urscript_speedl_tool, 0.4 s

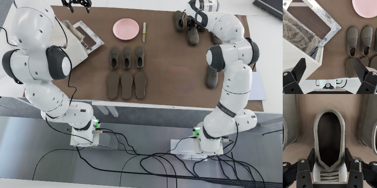R 385 1038 885, -1 100 -1, 100 1 4, 53. L -343 753 758, 3 100 -8, 100 -3 -7, 88. Camera 1085, 0 94 33, 100 0 0

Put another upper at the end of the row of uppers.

speedl(in_tool([0.001, -0.002, -0.019, 0.00, 0.00, 0.00]), a=5) # right
rq_move(217) # right
speedl(in_tool([0.000, 0.000, 0.000, 0.00, 0.00, 0.00]), a=5) # left
rq_move(0) # left
